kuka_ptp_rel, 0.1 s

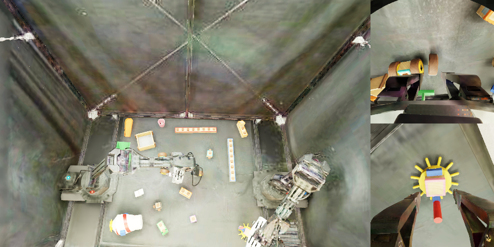R joints 57 -7 43 0 53 -90, -219 -322 59, 1 -1 -100, -84 53 -1, 44. L joints 7 34 -13 6 98 11, 71 91 76, 4 50 -86, -100 8 0, 33. Camera -219 11 1244, 44 0 -90, 3 -100 2

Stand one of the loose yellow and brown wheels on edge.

R: GRIP(45.0)
L: PTP_REL {A1 0.03, A2 -0.03, A3 0.20, A4 0.02, A5 -0.23, A6 0.00}
L: GRIP(34.4)
